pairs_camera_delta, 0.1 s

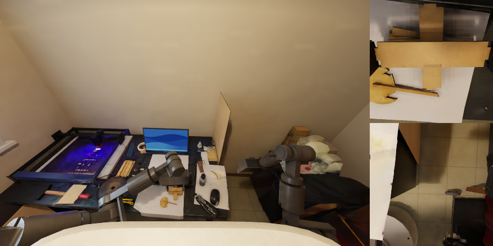R 369 287 709, 0 56 83, 100 0 -1, 94. L -59 415 757, 2 81 59, 100 -3 2, 89. Base. Camera 828, 0 -81 -58

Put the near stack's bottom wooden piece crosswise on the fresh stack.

L: position x=+0 y=+4 z=+0 grip=-5 | base forward=+0 left=+0 turn_left=+0.0
